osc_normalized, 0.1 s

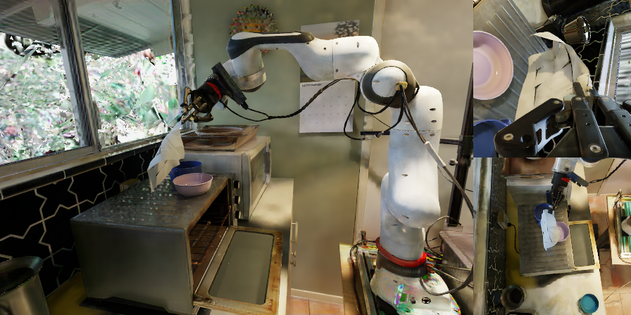R 627 164 468, 25 82 -52, 49 36 80, 10. Camera 224 762 512, 36 -91 -23, -93 -36 -3

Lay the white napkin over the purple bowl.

[0.009, -0.018, 0.000, 0.009, 0.009, -0.001, 1.00]
